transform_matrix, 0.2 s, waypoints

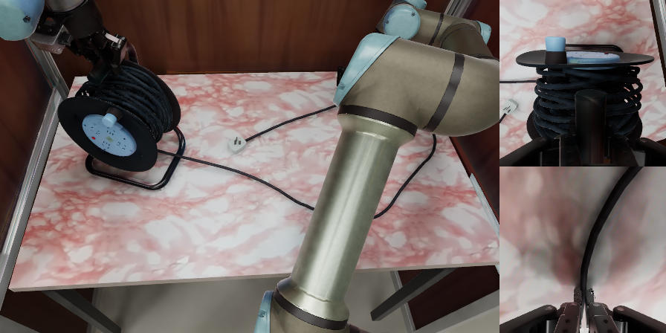R 724 -427 20, -22 42 -88, -88 -47 0, 6. L 562 145 295, 19 -7 -98, 34 94 0, 30. Camera -29 -83 779, 57 -7 -82, -7 -100 3
right matrix: 0.412 -0.883 -0.224 0.724 -0.779 -0.468 0.417 -0.427 -0.473 0.003 -0.881 0.020; gripper: 0.006
left matrix: -0.920 0.344 0.190 0.562 0.336 0.939 -0.072 0.145 -0.203 -0.003 -0.979 0.295; gripper: 0.030

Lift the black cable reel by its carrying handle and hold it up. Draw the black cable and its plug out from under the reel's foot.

right matrix: 0.413 -0.883 -0.224 0.724 -0.778 -0.470 0.418 -0.427 -0.474 0.002 -0.881 0.020; gripper: 0.026
left matrix: -0.918 0.344 0.200 0.563 0.336 0.939 -0.073 0.147 -0.213 0.000 -0.977 0.295; gripper: 0.048
